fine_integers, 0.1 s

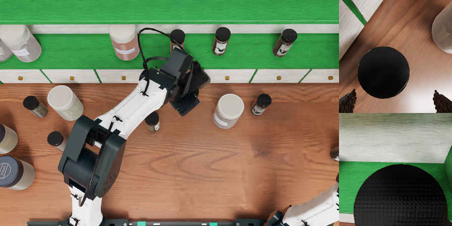R 462 -509 220, 90 11 -43, 13 -99 1, 43. L 393 -23 94, 23 -39 -89, -83 -55 2, 72. Camera 31 32 906, 36 0 -93, 0 -100 0
46154,-50901,21995,-25975,-1781,-16437,4255,39332,-2259,9378,25044,-13363,5883,7165

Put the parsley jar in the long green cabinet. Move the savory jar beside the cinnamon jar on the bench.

49243,-53122,20508,-26386,-691,-16374,3164,38900,-1829,11751,24685,-13001,6930,7202
